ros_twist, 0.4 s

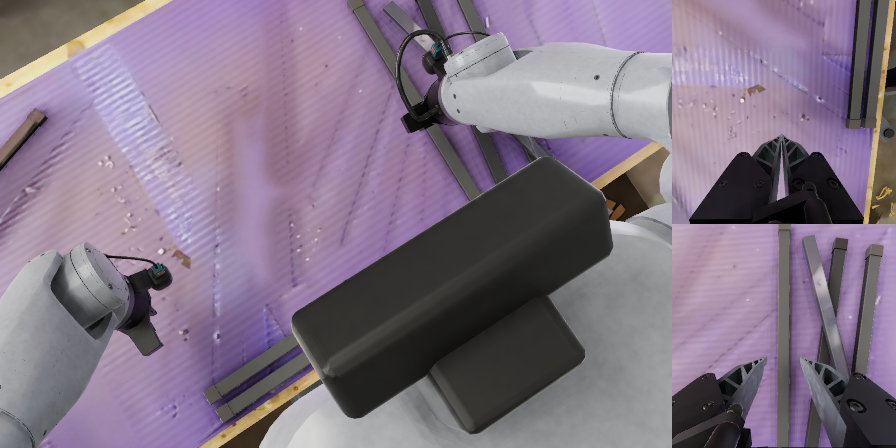R 316 -281 63, 26 -2 -96, -5 -100 0, 40. L 283 223 84, 1 -9 -100, -100 -3 0, 0. Camera 59 53 1147, 17 -11 -98, -54 -84 0

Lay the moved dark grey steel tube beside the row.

right_twist: {linear: {x: 0.001, y: 0.000, z: -0.054}, angular: {x: 0.00, y: 0.00, z: 0.00}}
right_gripper: {position: 0.040}
left_twist: {linear: {x: 0.000, y: 0.000, z: 0.000}, angular: {x: 0.00, y: 0.00, z: 0.00}}
left_gripper: {position: 0.000}
